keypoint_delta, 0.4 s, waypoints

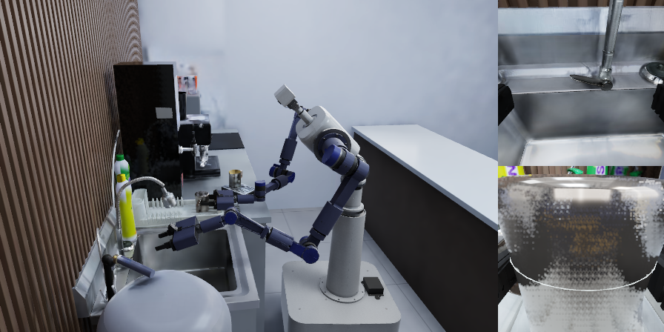R -225 803 1699, -100 0 -8, -8 0 100, 67. L -337 760 1245, -95 31 -9, -9 -1 100, 82. Base. Camera 873, 0 34 94, 100 0 0

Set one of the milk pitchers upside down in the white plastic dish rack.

R500505500497500541504500459 L500500500500500505501500496 B500500500
